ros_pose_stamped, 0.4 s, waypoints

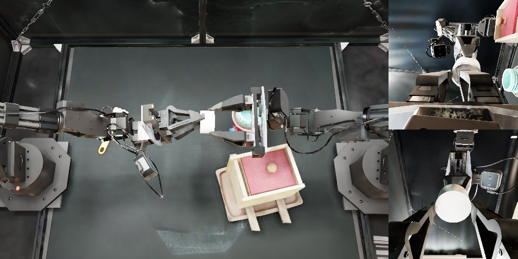R 62 -26 261, 0 100 1, -100 0 -1, 47. L 61 2 280, 1 -98 17, -1 -17 -98, 7. Camera -202 0 959, 33 2 -94, 1 -100 -2
right_pose: {position: {x: 0.0616, y: -0.0265, z: 0.2614}, orientation: {x: -0.500, y: 0.497, z: 0.499, w: 0.504}}
right_gripper: {position: 0.0469}
left_pose: {position: {x: 0.0612, y: 0.0023, z: 0.2800}, orientation: {x: 0.004, y: -0.643, z: 0.766, w: 0.000}}
left_gripper: {position: 0.0067}

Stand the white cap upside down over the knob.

right_pose: {position: {x: 0.0595, y: -0.0261, z: 0.2616}, orientation: {x: -0.500, y: 0.495, z: 0.501, w: 0.503}}
right_gripper: {position: 0.0029}
left_pose: {position: {x: 0.0610, y: 0.0023, z: 0.2798}, orientation: {x: 0.002, y: -0.644, z: 0.765, w: 0.003}}
left_gripper: {position: 0.0216}
